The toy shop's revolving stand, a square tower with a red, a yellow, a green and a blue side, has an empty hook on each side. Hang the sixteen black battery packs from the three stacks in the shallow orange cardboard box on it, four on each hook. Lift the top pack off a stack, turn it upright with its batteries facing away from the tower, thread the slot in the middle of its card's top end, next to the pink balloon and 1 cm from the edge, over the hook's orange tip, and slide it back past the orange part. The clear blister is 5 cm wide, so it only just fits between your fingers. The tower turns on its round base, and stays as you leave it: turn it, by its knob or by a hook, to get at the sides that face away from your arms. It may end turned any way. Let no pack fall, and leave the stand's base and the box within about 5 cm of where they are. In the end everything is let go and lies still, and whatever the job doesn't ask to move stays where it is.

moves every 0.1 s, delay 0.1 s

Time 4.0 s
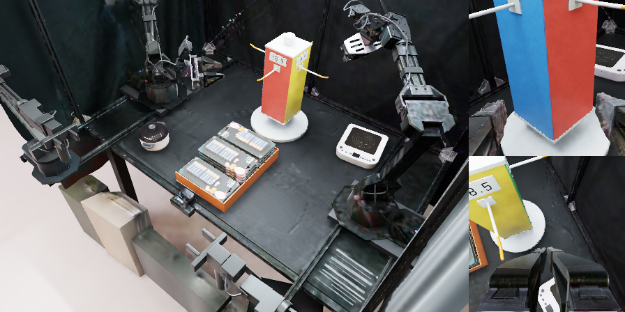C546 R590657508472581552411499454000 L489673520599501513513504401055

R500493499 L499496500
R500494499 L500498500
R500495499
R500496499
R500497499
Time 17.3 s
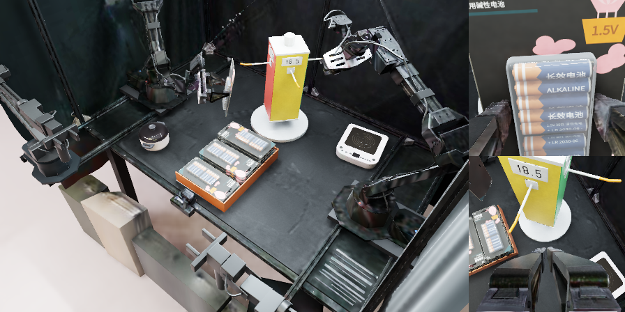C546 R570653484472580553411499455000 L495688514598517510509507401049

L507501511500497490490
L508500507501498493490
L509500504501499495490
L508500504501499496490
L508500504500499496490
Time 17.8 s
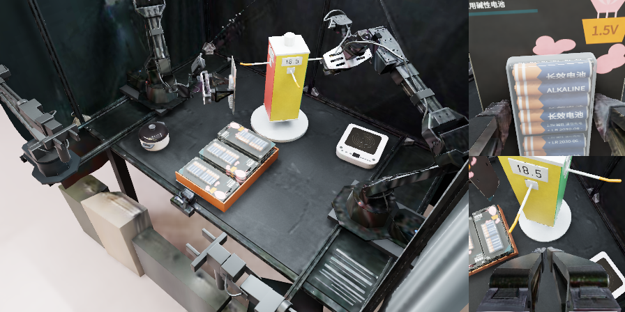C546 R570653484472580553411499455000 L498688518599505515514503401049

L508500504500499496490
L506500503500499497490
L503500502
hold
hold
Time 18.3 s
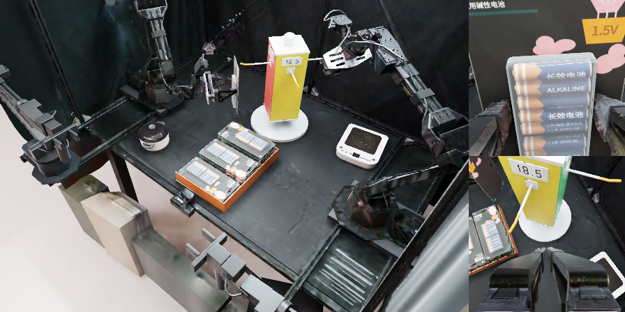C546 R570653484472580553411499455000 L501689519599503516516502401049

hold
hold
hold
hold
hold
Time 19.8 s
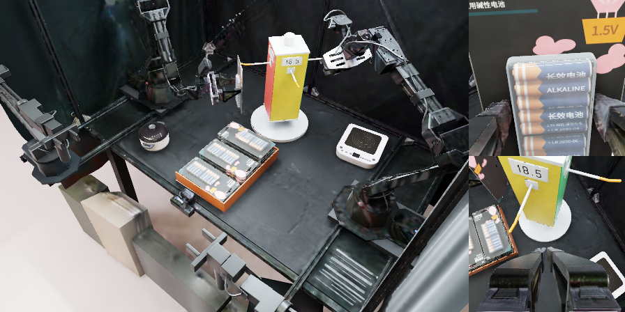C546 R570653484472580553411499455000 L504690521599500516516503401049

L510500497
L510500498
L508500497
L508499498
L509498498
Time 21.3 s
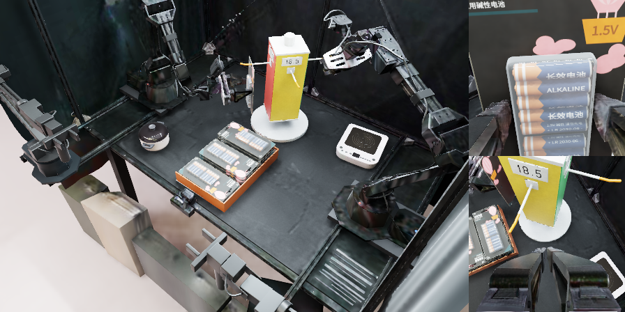C546 R570653484472580553411499455000 L514691522599501516516503401049

L511497498
L510497498
L511497498
L510497498
L510497499
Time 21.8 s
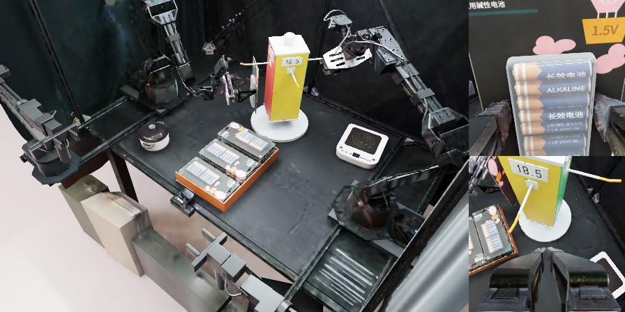C546 R570653484472580553411499455000 L518691523599501516516503401049

L510498499
L510497499
L510497499
L511497499
L511498499
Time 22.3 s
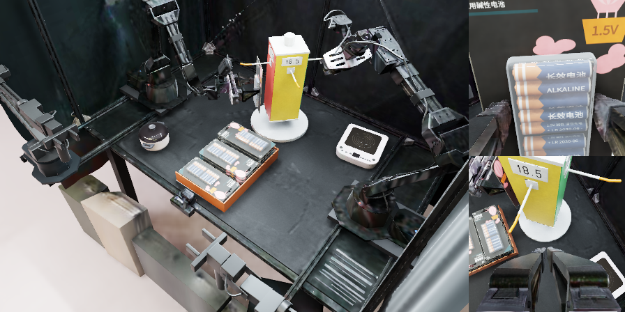C546 R570653484472580553411499455000 L521691523599501516516503401049

L511498499
L511498500
L511498500
L511498500
L500500500500500500490
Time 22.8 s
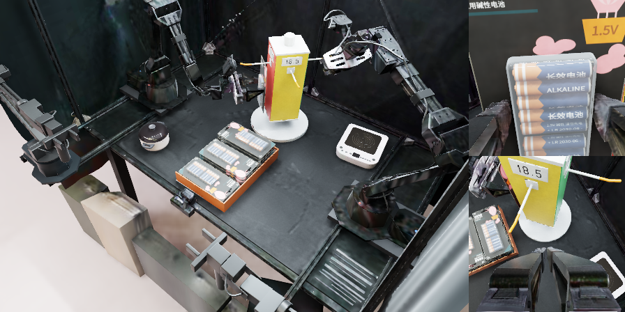C546 R570653484472580553411499455000 L525691524599501516516503401049

L500500500
hold
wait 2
L503500498
L506500497499501501490
L508499496
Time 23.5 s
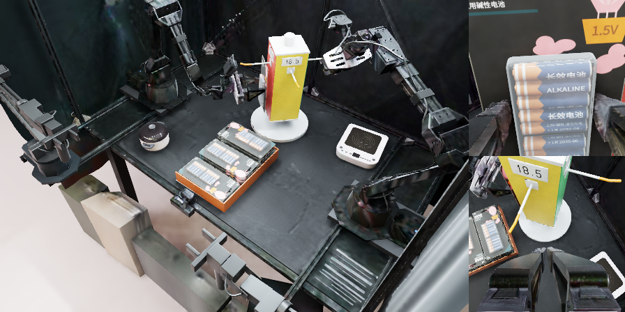C546 R570653484472580553411499455000 L526691524599500516516503401049

L507499498
L504499499
L503499500
L503499499
L503499499
L502499500
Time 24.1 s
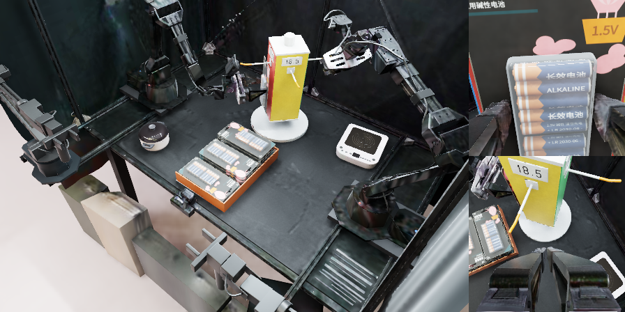C546 R570653484472580553411499455000 L527691523599501515515503401049

hold
hold
hold
L500499500499499500514
L500499500499499500507
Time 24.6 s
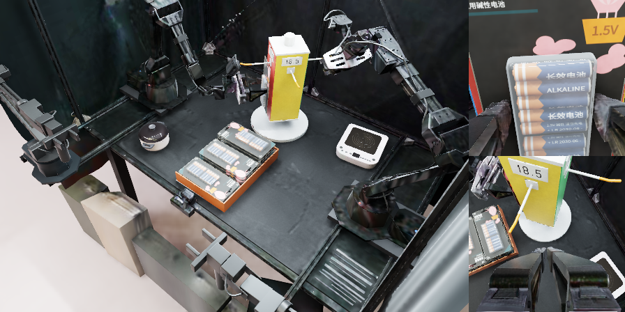C546 R570653484472580553411499455000 L528691523599501515515502401050

L500499500500500500505
L500498498
L500498499
hold
L492499498
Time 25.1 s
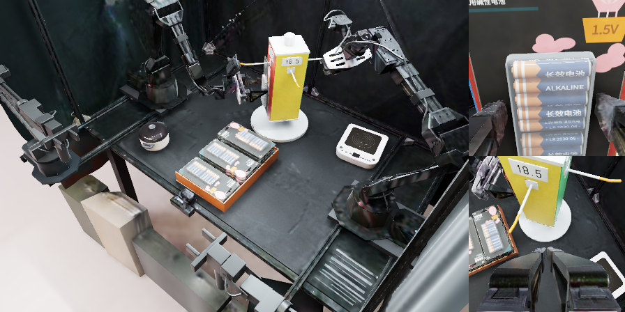C546 R570653484472580553411499455000 L528691523599502515515502401054

L483499497
L476499495501501503500
L472501492503502507500
L476504490506504513500
L481506489507506517500
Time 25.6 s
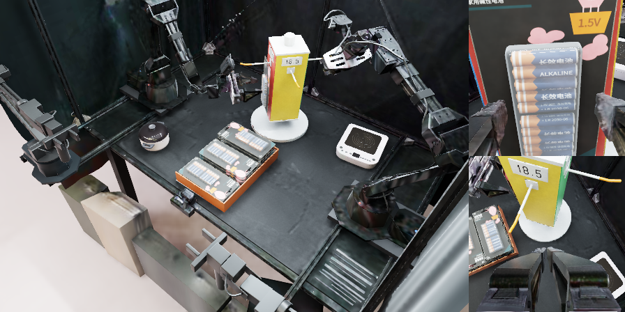C546 R570653484472580553411499455000 L521690521599506515514505401054

L485508487508507519500
L486508485507507520500
L488507482507507519500
L489506480505508519500
L489507479505508519500
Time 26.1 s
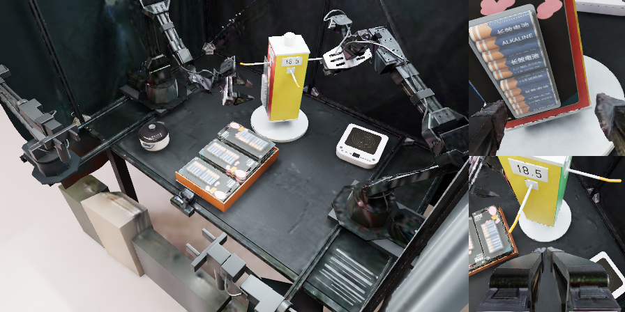C546 R570653484472580553411499455000 L516693516594532508501523403054

L490507478505508519500
L491507477504508519500
L492507477504508519500
L493507477503508519500
L494508477503508519500
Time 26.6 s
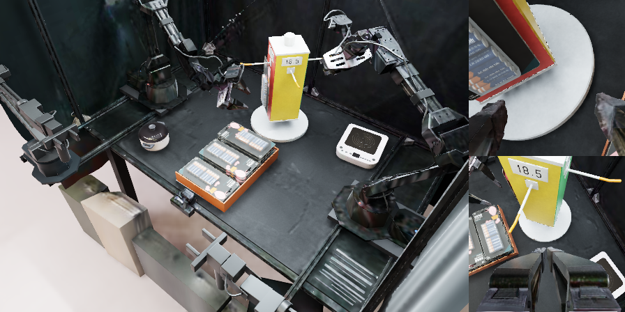C546 R570653484472580553411499455000 L512697508582558502480532407054

L496510479503508520500
L496511479504508520500
L497511480503507519500
L497511480503507519500
L498511480503508519500
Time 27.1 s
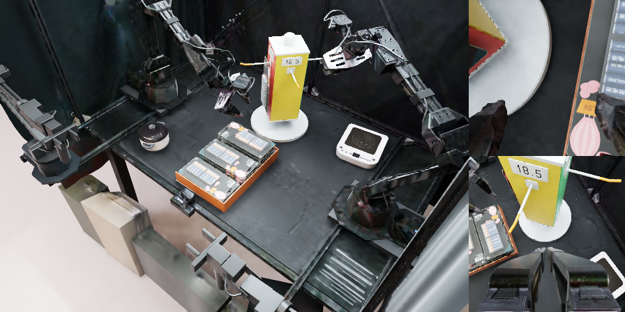C546 R570653484472580553411499455000 L510701499561579499458531415054

L498511480503508520500
L498509481503508519500
L498509481502508519500
L498509481502508519500
L499508481502509519500
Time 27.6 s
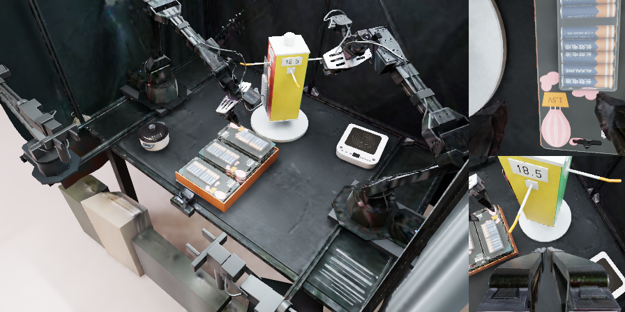C546 R570653484472580553411499455000 L509706492535594498438522425054

L499508482502509519500
L499507482502509519500
L499507482502509519500
L500506483502509518500
L500503488501505512500
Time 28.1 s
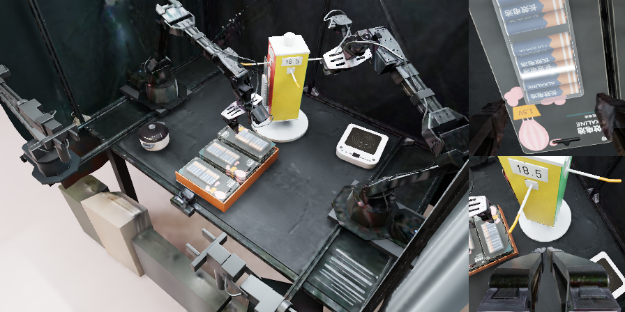C546 R570653484472580553411499455000 L509711485506600501423505437054

L500500493500522505500
L501497496499541501500
L501496496498553500500
L500496496498555500500
L500497496498555500500
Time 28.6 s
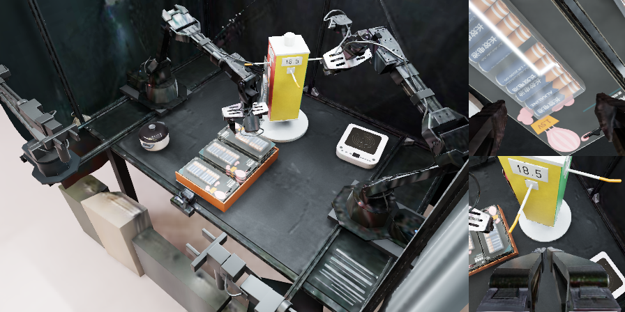C546 R570653484472580553411499455000 L509712483498600503401499487054

L500497496498554500500
L500497496498554500500
L499497496498555500500
L499497497498555500500
L499497497498555500500
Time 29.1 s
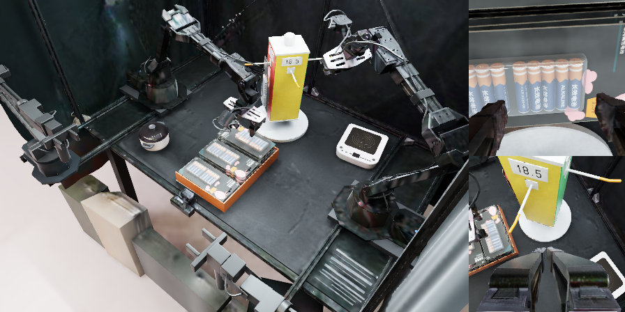C546 R570653484472580553411499455000 L509712483498600503428497569054

L499497497498555500500
L498496497498554500500
L498497498498554500500
L498497498498555500500
L497497499499555500500
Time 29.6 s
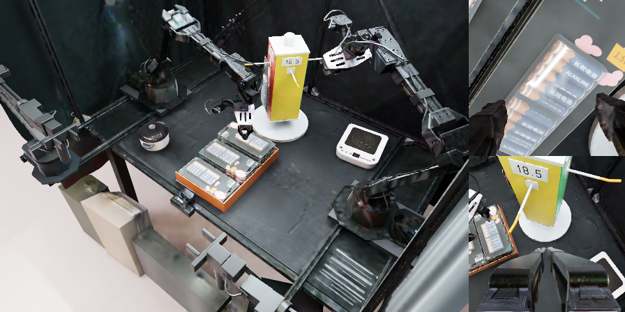C546 R570653484472580553411499455000 L509712482499600502510498599054

L497497499499554501500
L498501500499534501500
L498504501499513500500
L499506502
L499508502
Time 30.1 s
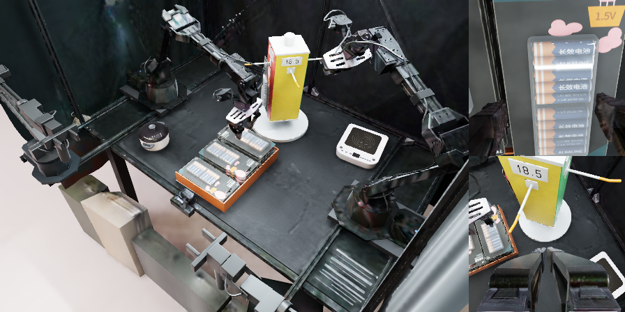C546 R570653484472580553411499455000 L508713482499600502562499578054

L499508502
L499509502
L499508502
L498506502
L498503502
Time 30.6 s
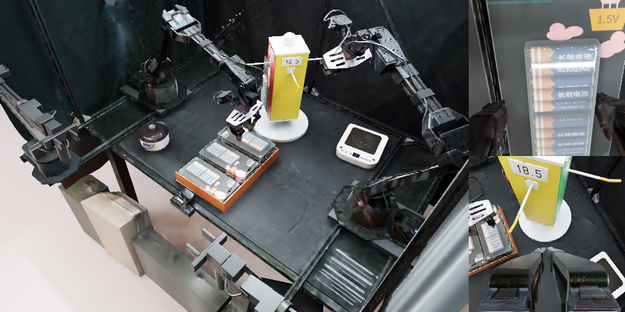C546 R570653484472580553411499455000 L509715483500600501562500578054

L497503502
L498502501
L498502501
L498501501
hold
hold
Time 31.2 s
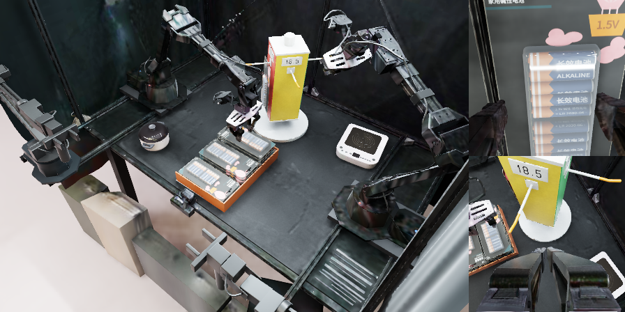C546 R570653484472580553411499455000 L509716483499600501562500578054

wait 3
L503500501
L505500503500501500500
L506500503
L506501502500502500500
L505502500
L504503500
